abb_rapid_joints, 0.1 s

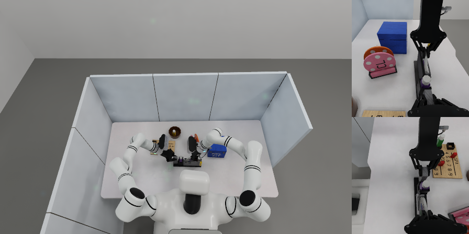R joints 68 91 -139 -64 -88 -64 136, 368 -29 113, 0 34 -94, 100 -1 -1, 6. L joints -45 -97 110 41 83 73 -87, 378 84 87, -1 -66 -75, -100 1 1, 16. Camera -181 45 1381, 57 3 -82, 2 -100 -2
T_ROB_R: MoveAbsJ [68.4,91.3,-138.7,-63.6,-88.3,-64.2,136.2], vmax, fine, tool0;
T_ROB_R: g_MoveTo 5.9;
T_ROB_L: MoveAbsJ [-45.2,-96.5,110.5,41.4,83.0,72.8,-86.9], vmax, fine, tool0;
T_ROB_L: g_MoveTo 16.0;

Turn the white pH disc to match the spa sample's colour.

T_ROB_R: MoveAbsJ [75.8,95.0,-141.2,-59.2,-90.2,-67.8,141.0], vmax, fine, tool0;
T_ROB_R: g_MoveTo 0.0;
T_ROB_L: g_MoveTo 0.0;
